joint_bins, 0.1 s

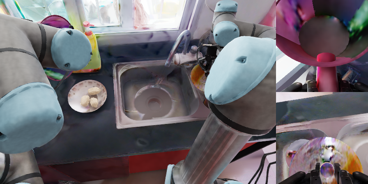R joints 72 -72 98 -105 -100 -16, 534 -378 277, -23 -11 -97, -1 99 -11, 32. L joints 32 -117 109 -44 -35 -184, 393 332 573, 50 74 -45, -73 8 -68, 37. Camera -7 0 954, 54 -4 -84, -2 -100 3

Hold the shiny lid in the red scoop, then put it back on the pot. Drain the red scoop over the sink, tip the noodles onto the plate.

120 139 123 130 126 120 0 128 128 128 128 128 128 0
